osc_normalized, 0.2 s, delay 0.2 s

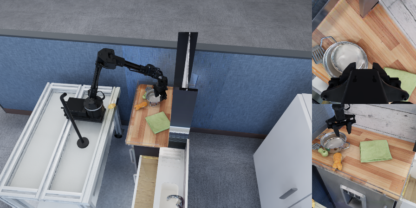R 321 119 62, 0 1 -100, 73 -68 -1, 32. Camera 404 -693 1028, -8 62 -78, 99 13 0

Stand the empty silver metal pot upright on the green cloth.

[-0.002, -0.002, 0.003, 0.000, 0.000, 0.000, -0.29]
